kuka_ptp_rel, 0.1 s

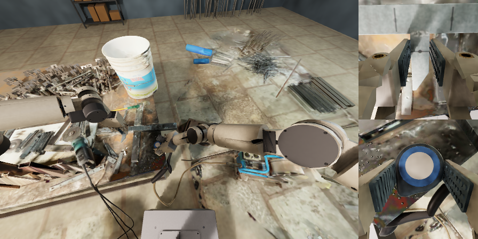R joints 9 120 107 31 -4 16 -45, 552 109 80, 23 51 -83, 91 -41 0, 46. L joints -33 76 25 -71 -98 66 -57, 625 308 93, 7 0 -100, 4 -100 0, 20. Base. Head 0 56. Camera 301 -2 697, 56 0 -83, 0 -100 0

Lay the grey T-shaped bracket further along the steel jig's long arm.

R: PTP_REL {A1 0.00, A2 0.41, A3 -0.45, A4 0.52, A5 0.02, A6 -0.65, A7 0.57}
R: GRIP(0.0)
L: PTP_REL {A1 0.23, A2 -0.33, A3 0.09, A4 0.45, A5 -0.03, A6 -0.15, A7 0.66}
L: GRIP(0.0)
